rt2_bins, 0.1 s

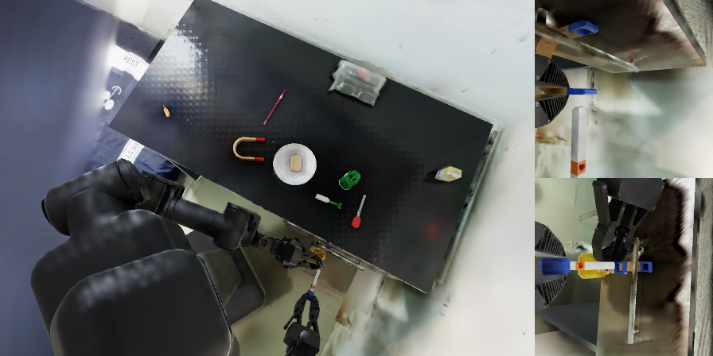R 249 -206 -105, 62 48 -62, 61 -79 0, 17. L 332 -132 -149, 56 -70 -46, -79 -62 -2, 6. Camera 228 19 808, 11 19 -98, 87 -49 0

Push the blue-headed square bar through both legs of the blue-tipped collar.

0 129 129 128 128 128 128 255 128 128 128 128 128 128 255
